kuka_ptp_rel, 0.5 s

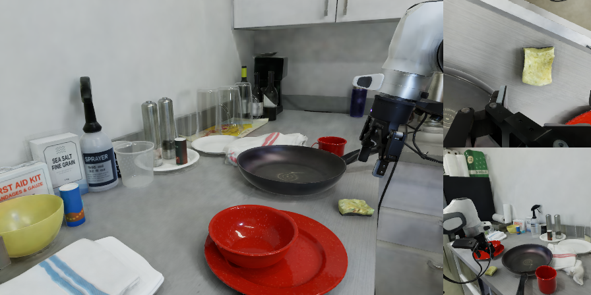R joints 35 -18 -54 -155 -16 152 -27, 431 -95 110, 18 8 -98, -39 92 0, 85. Camera 425 593 367, 46 -83 -31, -88 -48 -2

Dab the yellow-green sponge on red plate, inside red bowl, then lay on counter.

END
